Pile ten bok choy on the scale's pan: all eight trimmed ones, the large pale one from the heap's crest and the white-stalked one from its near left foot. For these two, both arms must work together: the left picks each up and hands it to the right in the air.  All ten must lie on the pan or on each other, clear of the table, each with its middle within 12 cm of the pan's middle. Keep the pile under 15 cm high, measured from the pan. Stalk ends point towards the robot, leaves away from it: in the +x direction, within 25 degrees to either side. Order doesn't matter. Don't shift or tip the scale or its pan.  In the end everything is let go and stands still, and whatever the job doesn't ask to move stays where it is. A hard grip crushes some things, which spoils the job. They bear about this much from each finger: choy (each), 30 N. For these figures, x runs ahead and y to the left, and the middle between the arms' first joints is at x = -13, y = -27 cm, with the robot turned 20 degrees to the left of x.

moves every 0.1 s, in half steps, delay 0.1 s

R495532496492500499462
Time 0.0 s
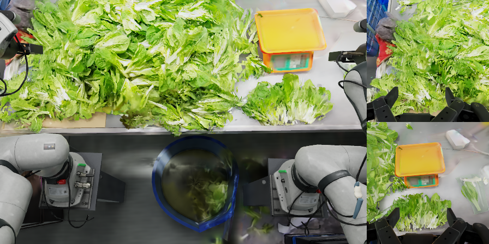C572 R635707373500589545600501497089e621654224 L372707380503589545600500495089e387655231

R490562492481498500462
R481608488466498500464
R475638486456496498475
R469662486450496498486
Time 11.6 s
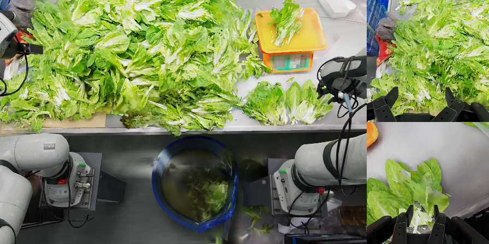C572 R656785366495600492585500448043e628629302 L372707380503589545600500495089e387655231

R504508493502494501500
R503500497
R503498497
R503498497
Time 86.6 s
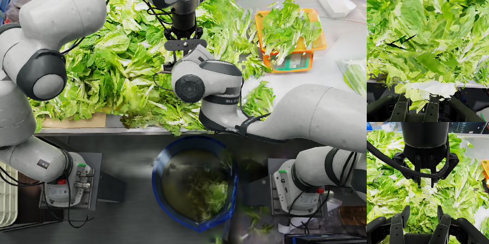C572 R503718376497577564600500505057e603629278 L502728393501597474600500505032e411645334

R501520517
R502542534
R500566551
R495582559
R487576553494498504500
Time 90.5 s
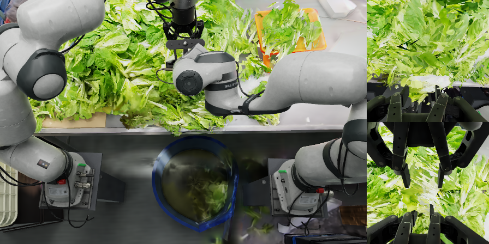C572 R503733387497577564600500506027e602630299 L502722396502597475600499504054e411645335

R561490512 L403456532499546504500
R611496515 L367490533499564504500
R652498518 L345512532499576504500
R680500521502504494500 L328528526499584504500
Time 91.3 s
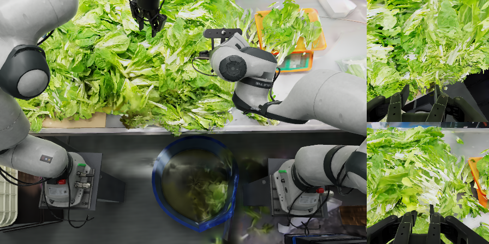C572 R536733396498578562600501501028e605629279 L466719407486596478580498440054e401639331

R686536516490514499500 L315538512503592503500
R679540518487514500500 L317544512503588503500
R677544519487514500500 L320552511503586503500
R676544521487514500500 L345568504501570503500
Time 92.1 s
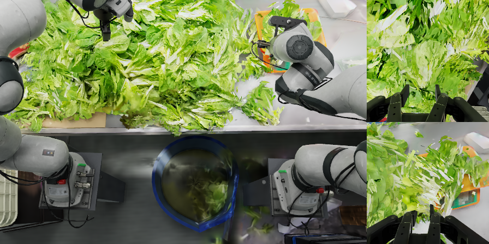C572 R592740407510583555598501481028e612628277 L424736416476597494521499402054e391631317

R664562532482512503500 L485532487501508504500
R644570530482510503500 L490512492
R626576533485508501500 L493504496
R591588530487504500500 L493502496
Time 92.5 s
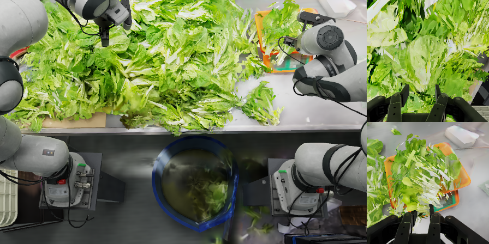C572 R618745411513586549596501472027e617627285 L422741414475597495517500402054e391631317

R565598525489500501500 L493502496
R540600519492498499500 L494502494
R523596514493498502500 L496502494
R506572513 L497500495
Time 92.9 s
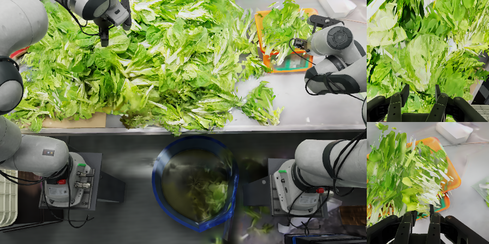C572 R630756414515587547596499471027e620628297 L421742414474596495516500401054e391631316

R496548511
R492528510
R490518505
R493516502
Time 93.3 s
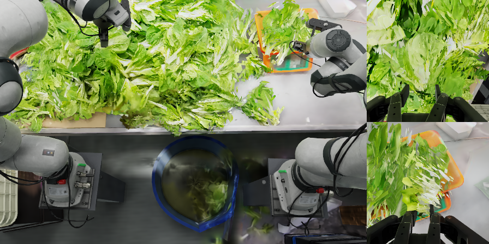C572 R631761415514588546596500471027e623630304 L421742414474596496516500401054e391631316

R494516498
R496516499
R498514499
R500510500
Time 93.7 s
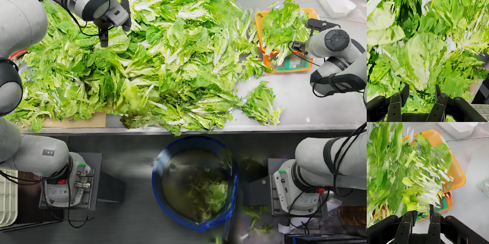C572 R630762415513588545596501471027e623630305 L421741414474596496516500401054e391631316

R503506499
hold
hold
hold
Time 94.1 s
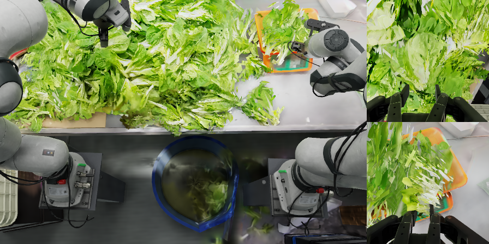C572 R630763415513588545596501471027e624630306 L421741414474596496516500401054e391631316

hold
R500512500 L497520503
R502526501 L494536504501498498500
R501532503 L494558504
R501536503 L494572504498496499500
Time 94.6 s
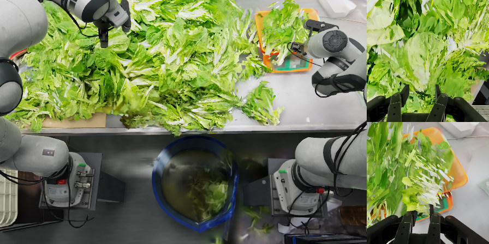C572 R630765415514588545596500472027e625631308 L420744414474597496516501401054e391631317

R503528503 L498570506
R503518503 L500560506
R501508503499502502513 L504540508
R501502503502502501513 L504522506
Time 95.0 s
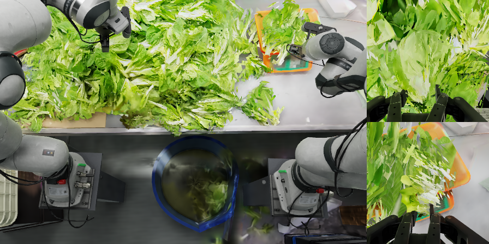C572 R630768415514589544596499472028e626632311 L420752414475597495516499401054e391632320

R501500503502502501511 L503508505
L501504503
R496482499 L502504501502496501478
R493464496 L502504501502496501478
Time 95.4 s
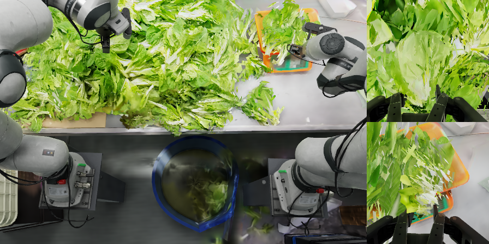C572 R631768416514588545596500471040e626632311 L420754414475597495516499401052e391633321

R490440491 L501504498502496501481
R486422479 L502508492499494502491
R479416466 L502508494
R474418456497496495500 L502508494
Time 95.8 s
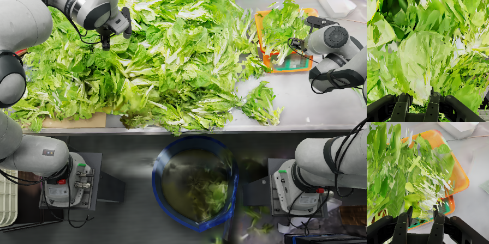C572 R630762419512588545595502469040e624630307 L420753414475597496516500401032e391633320

R471436453497496495500 L501508496
R472450455497496495500 L501506496
R486470460 L501506496
R498486466 L501506496
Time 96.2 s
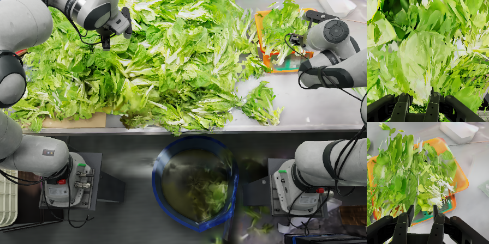C572 R624753417513588546595502470040e620628297 L420753414474597496518501402032e391633320

R505494470 L501506496
R508498475 L501504498
R507496477 L501504498
R509496478 L501504498
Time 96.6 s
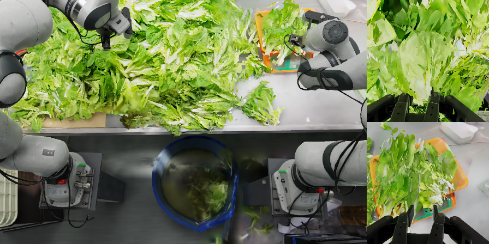C572 R624752415513588545596501471040e619628295 L420753414474597496518501402032e391633321

R506494481 L501504498
R505494485 L501504498
R501496492 L501504498
R501498496 L501504498
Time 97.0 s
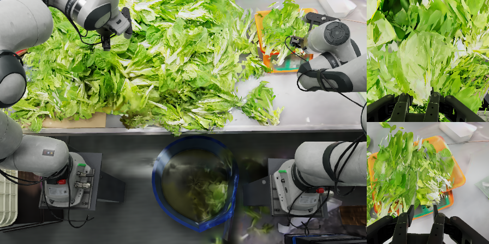C572 R625752413514588545596500471040e618628292 L420754414474597496518501402032e391633321

L501504498
L501504498
R499502504 L501504498
R499502504 L501504498
R499502504 L501504498
R499502504 L501504498
R499502504 L501504498
R499502504 L501504498
R499502504 L501504498
R499502504 L501504498
R499502504 L501504498
R499502504 L501504498
R499502504 L501504498
R499502504 L501504498
R501500504 L501504498
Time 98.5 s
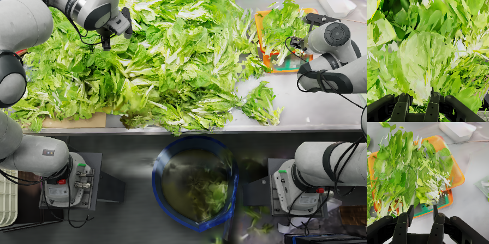C572 R625752412514588545596500471040e618627291 L420754414474597496518501402032e391633321

R501500504 L501504498
R501498504 L501504498
L501504498
L501504498
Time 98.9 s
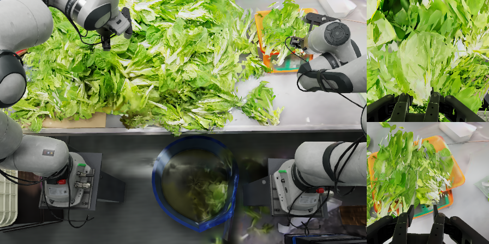C572 R625751413514588545596500471040e618627292 L420754414474597496518501402032e391633321

L501504498
L501504498
R469490486502498501516 L501484496
R440480472504494499516 L503464497
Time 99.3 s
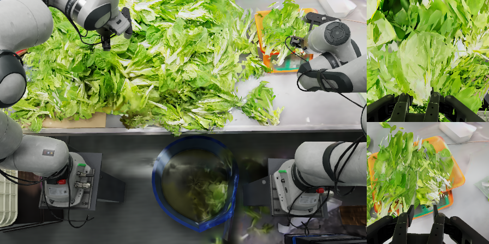C572 R624751413513588545596500471041e618627291 L420754414474597496518501402032e391633321

R398462450507490498514 L515436494498492499500
R368448428511488499500 L526410492498484499500
R351434408513486498500 L556390489499466497500
R347428394514486496500 L580382486501452496500
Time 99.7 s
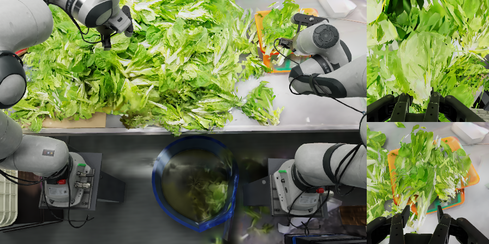C572 R609748410509587548598501479056e616627286 L421749413473596493524500403032e391633320

R351426389514486496500 L612392478501436496500
R355426390516486497500 L635410474501426496500
R357428395516488497500 L655432470501422496500
R361432398516488497500 L669452471499418496500
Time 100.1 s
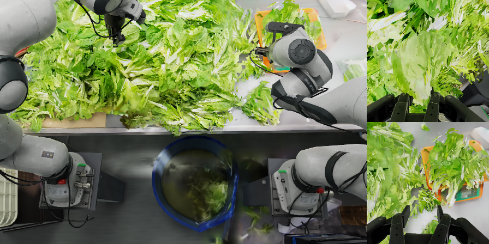C572 R582738397504585553599502489056e616629268 L436736408476596487553502415032e394633320

R359434402516488497500 L679466474497418495500
R360436406516486497500 L683472475498416493500
R359438416516488497500 L682472477498416493500
R358438426516488497500 L682468477498416493500
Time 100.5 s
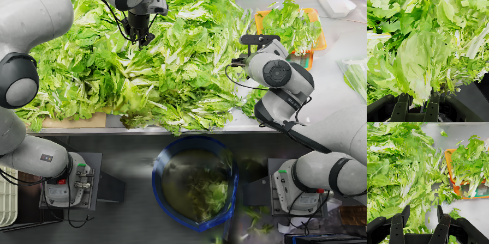C572 R554728381499581559600501501056e618633254 L464734400484597479586503449032e400637326

R357446447513492498500 L678464478497420495500
R359456463509496499500 L673462478497422495500
R359472486 L653464482497434495500
R357484506 L635466487496444492500
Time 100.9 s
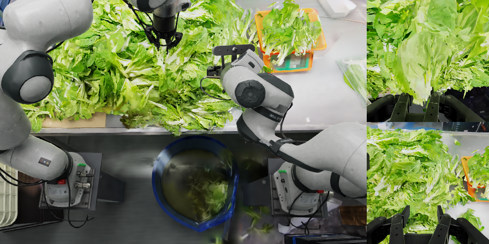C572 R535720373495577564600500507056e617634252 L485733395492597476598503483032e406641330

R358494523 L600468497496460492500
R359500534 L577468504498472493500
R373502535 L549470512499484491500
R388502533 L531470514499492491500
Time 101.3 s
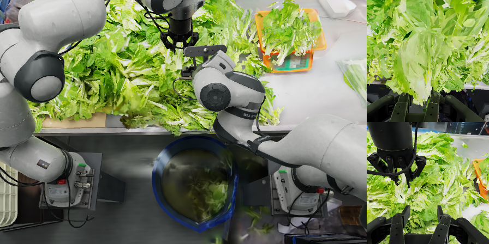C572 R515718372496576565600499507056e607632260 L499732392497597474600504503032e411644333

R426500527 L521470513499496491500
R457500522 L517470514501498492500
R482500517 L515472513500500494500
R495500515 L515472511500500494500
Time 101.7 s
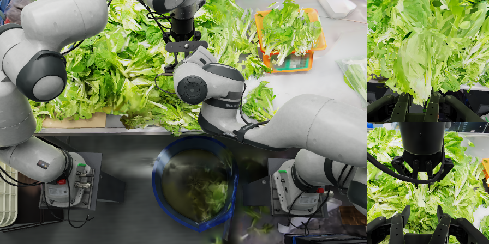C572 R503718374496578563600500507056e602630272 L500732392498597474600503506032e412645334

R500500513504504499500 L511476510500500494500
R503500511506502500500 L506484506
R503500509 L501492503
R502500507e502498507
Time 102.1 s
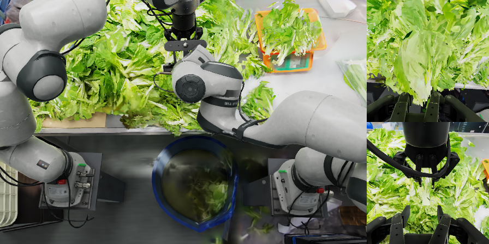C572 R503718375496577563600500506056e601630273 L502728393501597474600500507032e412645334

R501500504e502498507
hold
hold
hold
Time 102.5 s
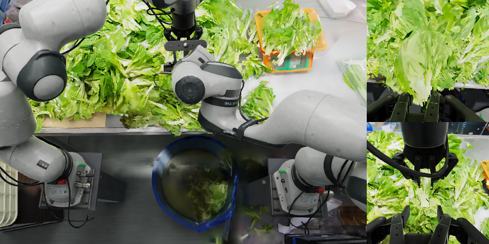C572 R503718376497576565600500505056e601630274 L502728394501597474600500506032e412645334

hold
hold
hold
hold
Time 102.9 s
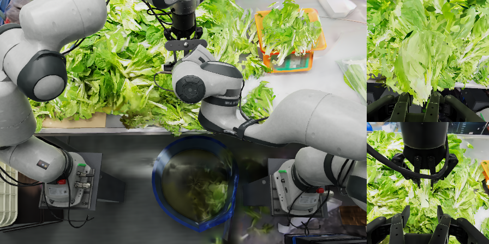C572 R503718376496576564600500505056e602630274 L502728393501597474600500506032e412645334

hold
hold
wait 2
R501520517
R501540536
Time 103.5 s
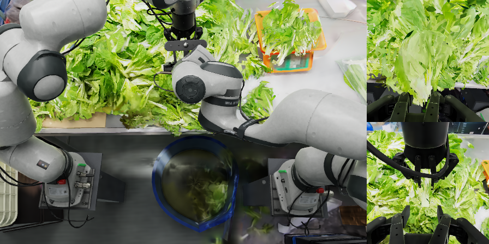C572 R503718376496576565600500506056e601630276 L502728394501597474600500506032e412645334

R500562552
R495576561
R488570551495500503500
R481554540492500506500
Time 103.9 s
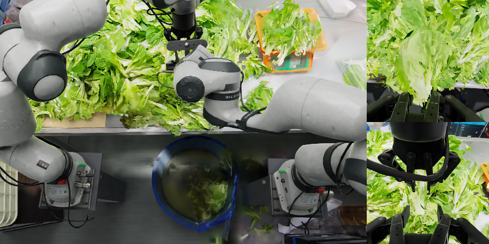C572 R505725383498575567600497506056e601629284 L502728394501597474600500506032e412645334

R479530525492500506500
R483510513494502504500
R489498507497502501472
R493490502500504500472
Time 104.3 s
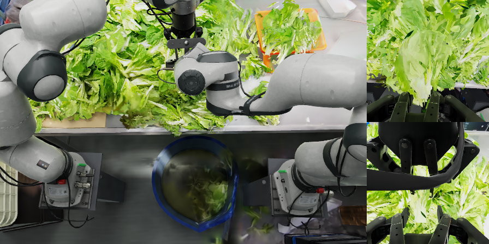C572 R503732387495577564600500507055e602630297 L502728394501597474600500506032e412645334

R497488501503504499475
R499488502503504499485
R501490503
R501492504
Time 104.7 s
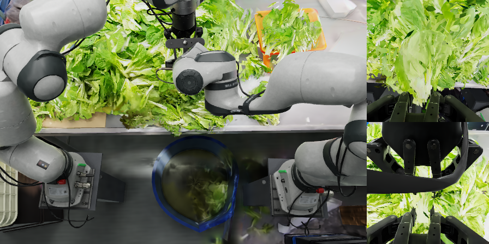C572 R503732386496577564600500506029e602630299 L502728393501597474600500505032e412645334

R501494504 L497502501
R501494504 L497504501
R501496503 L497504501
R501496503 L497504501
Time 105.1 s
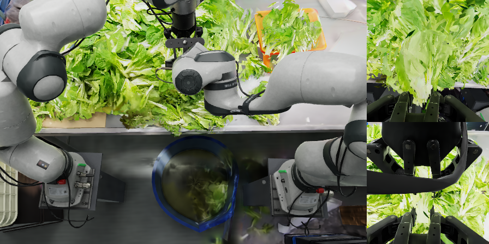C572 R502731387496577564600500505028e602630299 L502728394501597474600500506032e412645334

R501496503 L498504499
L498504499
L498504499
L498504499
L498504499
L498504499
L498504499
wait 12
L500498500500500500522
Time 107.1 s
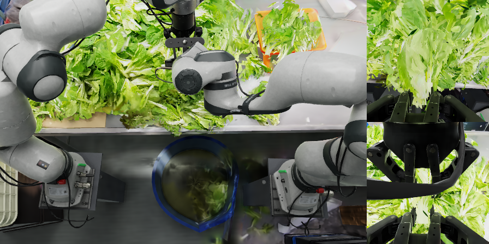C572 R502731387496577564600500505028e602630299 L502728394501597474600500506032e412645334

L500498500500500500522
L500498500500500500519
R499504497 L502494501500500500510
R496508492 L504472506
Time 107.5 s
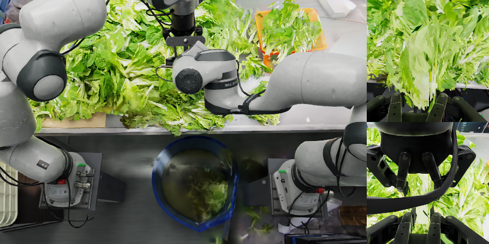C572 R503730388497576565600500504028e602630298 L502729393501597474600501506053e412645334

R495510490 L505452512
R495510490 L498426518
R495510490 L491406522503500499500
R525512495 L468404521506500500500
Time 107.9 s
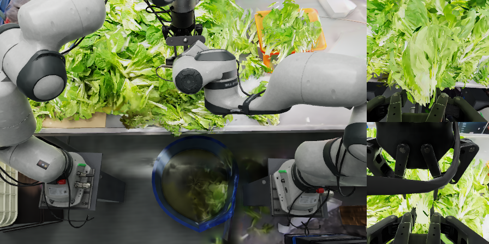C572 R503729388497576565600499505028e602630297 L501725394501597474600501506054e411644333

R555510499 L446410516511500499500
R599504511 L417430504516502501500
R637494525506500500500 L393448493520502502500
R662488538511504499500 L371466481524502504500
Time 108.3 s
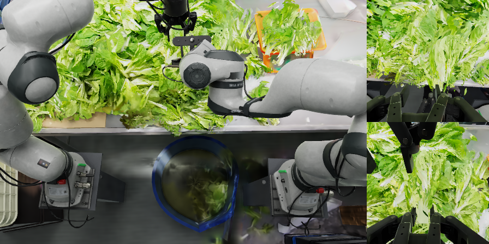C572 R511733388497580560600500505028e602629290 L494714397501597478600500507054e407641329

R670486540510506501500 L362474478529502501500
R669496549506510502500 L361480476529502501500
R665508556501512503500 L364482473530502499500
R658520564497514503500 L380484474526502498500
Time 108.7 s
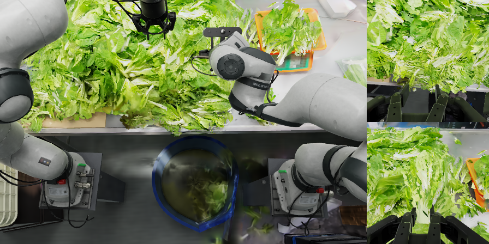C572 R536732397501578562600500500028e603629277 L476710395499599488600502506054e398632314

R652528570492516504500 L399484476524502497500
R647534577491516503500 L437486482516502497500
R644536580491516503500 L470488490512502495500
R641542584490516505500 L495490496508502496500
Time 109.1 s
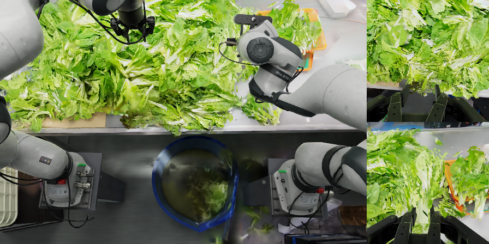C572 R562733408507579560599500488028e605629278 L461709392498600497600503507054e391628299

R640546586488516505500 L508492502504504495500
R639546591488516505500 L511492506504504495500
R634544598488514505500 L512490508504504495500
R632544604490514505500 L511490506504502495500
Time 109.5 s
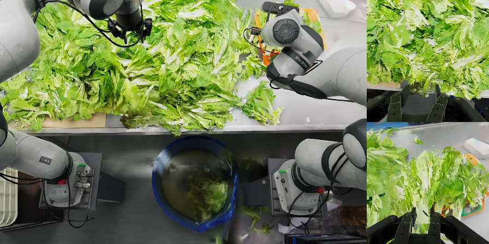C572 R587737420514582555597500476028e608628288 L460709391498600499600502506054e390628296

R634546606490514505500 L508490502
R627552600490514505500 L506492500
R618560595491512503500 L503494499
R594572581491508501500
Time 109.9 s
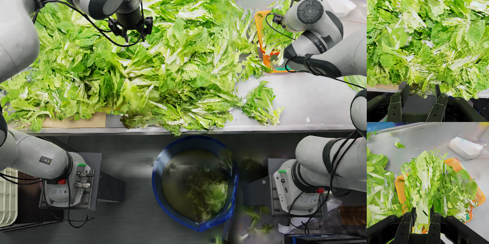C572 R609740433518584551594501466028e616629301 L461708392499600500600501505054e390628296

R575582566491506501500
R545586548493504502500
R526584536495502503500
R507564525
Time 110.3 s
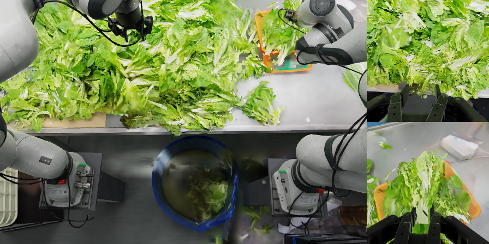C572 R622749440519586548593500463028e623632313 L461708392500600500600500505054e390628296

R496544518
R489526515
R488518511
R489516509
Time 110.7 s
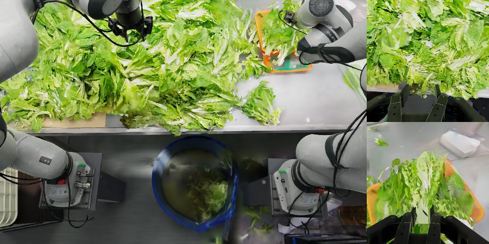C572 R624753442519587546593499463028e626634317 L461708392500600500600500505054e390628296

R489518507
R489518507
R492514506
R494508504
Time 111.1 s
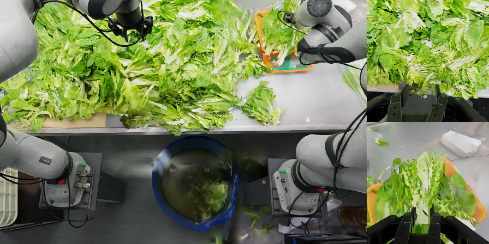C572 R623755443519586547593500463028e627635318 L461708392500600500600500505054e390628296

R499502504
hold
R503496499
R501496498
